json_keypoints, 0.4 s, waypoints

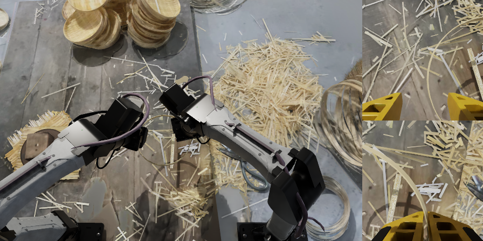R 296 -51 223, 26 7 -96, 22 -97 -1, 2. L 277 112 262, 48 -15 -86, -28 -96 1, 41. Camera -29 -39 984, 43 1 -90, 1 -100 -1
{"right": {"points": [264.6, -59.0, 338.5, 293.1, -39.9, 223.0, 298.0, -61.4, 222.7]}, "left": {"points": [218.7, 130.2, 365.0, 268.0, 82.7, 261.9, 285.4, 141.2, 261.2]}}

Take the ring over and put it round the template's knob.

{"right": {"points": [265.2, -58.0, 339.2, 293.2, -39.4, 223.6, 297.9, -58.8, 223.3]}, "left": {"points": [219.6, 129.6, 357.9, 268.6, 82.7, 254.4, 285.7, 140.4, 253.9]}}
